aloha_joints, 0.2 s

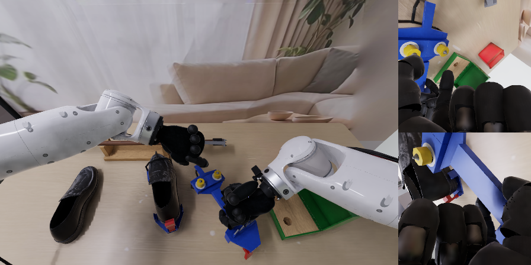R joints -41 -37 17 -95 -131 -33 -67, 338 -91 117, 12 13 -98, 42 -90 -7, 25, tips -10 -130 202, 8 -164 201, -4 -124 119, -5 -129 104, 21 -117 96. L joints 19 -51 -4 -84 85 -41 34, 442 6 213, -2 -12 -99, 1 -99 12, 32, tips -20 138 203, 2 171 194, -4 128 108, 4 136 94, 15 128 80. Camera 161 -10 622, 70 1 -72, 0 -100 -1
[0.334, -0.894, -0.074, -1.466, 1.484, -0.714, 0.596, 0.34, -0.020, 0.138, 0.203, 0.002, 0.171, 0.194, -0.004, 0.128, 0.108, 0.004, 0.136, 0.094, 0.015, 0.128, 0.080, -0.724, -0.639, 0.298, -1.651, -2.283, -0.579, -1.163, 0.29, -0.010, -0.130, 0.202, 0.008, -0.164, 0.201, -0.004, -0.124, 0.119, -0.005, -0.129, 0.104, 0.021, -0.117, 0.096]

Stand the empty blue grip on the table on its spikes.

[0.361, -0.794, -0.106, -1.552, 1.374, -0.604, 0.596, 0.38, -0.020, 0.138, 0.203, 0.002, 0.171, 0.194, -0.004, 0.128, 0.108, 0.004, 0.136, 0.094, 0.015, 0.128, 0.080, -0.746, -0.630, 0.348, -1.607, -2.168, -0.537, -1.213, 0.00, -0.011, -0.131, 0.202, 0.008, -0.165, 0.202, -0.004, -0.123, 0.120, -0.005, -0.129, 0.104, 0.021, -0.117, 0.096]
